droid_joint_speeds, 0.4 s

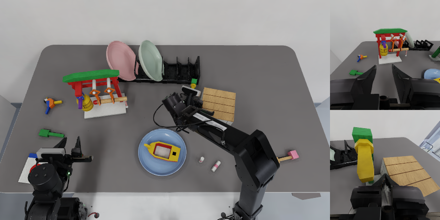R joints 36 110 75 -25 51 44, 429 -158 110, 70 -47 -54, -45 -87 17, 0. L joints 0 13 22 -28 1 -1, 229 301 190, 94 1 -34, 1 -100 0, 40. Camera -3 -9 880, 45 -1 -89, 0 -100 1

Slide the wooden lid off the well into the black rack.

[-0.08, -0.12, -0.19, 0.16, -0.04, -0.10, 1.00, 0.00, 0.00, 0.00, 0.00, 0.00, 0.00, 0.54]
